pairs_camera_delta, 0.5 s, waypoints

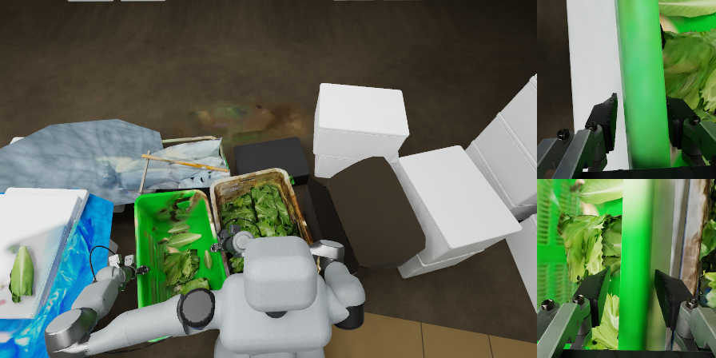R -264 345 1460, -53 31 79, 83 2 55, 42. L -589 438 1430, 7 21 97, 95 -30 0, 34. Camera 1762, 2 -53 -85

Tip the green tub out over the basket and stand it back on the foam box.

R: position x=+0 y=+1 z=+0 rotation rx=-0.1 ry=+0.0 rz=+0.1 grip=-1 | L: position x=+0 y=+0 z=+2 rotation rx=+0.0 ry=-0.1 rz=+0.0 grip=+1
